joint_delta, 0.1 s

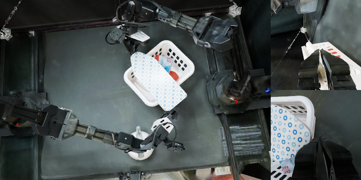R joints -38 32 -22 32 93 -78, 189 -41 137, -54 14 -83, 68 65 -33, 0. L joints -21 47 -29 74 56 -4, -71 -192 135, 57 -73 -38, -18 34 -92, 0. Camera -194 -23 1018, 24 -2 -97, -11 -99 -1

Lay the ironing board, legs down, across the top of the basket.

R521506519505496491500 L529510513523502475500
